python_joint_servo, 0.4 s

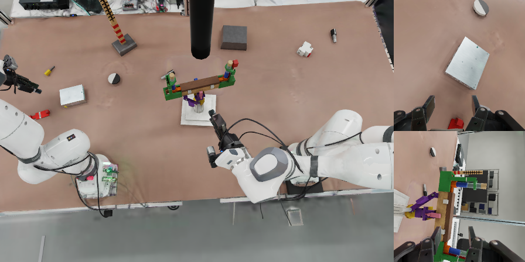R joints 53 -33 48 -151 -69 125 31, 115 -64 386, 90 36 -25, 21 14 97, 44. L joints 35 23 10 -112 -26 110 105, 416 816 127, -2 -51 -86, -71 -60 37, 58. Camera -177 11 1164, 29 -1 -96, -6 -100 0
right.servo_j([0.922, -0.581, 0.830, -2.634, -1.200, 2.182, 0.542])
right.gripper.move(0.044)
left.servo_j([0.603, 0.395, 0.171, -1.957, -0.459, 1.922, 1.835])
left.gripper.move(0.058)

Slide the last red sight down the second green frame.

left.servo_j([0.734, 0.360, 0.211, -2.103, -0.404, 2.196, 2.358])
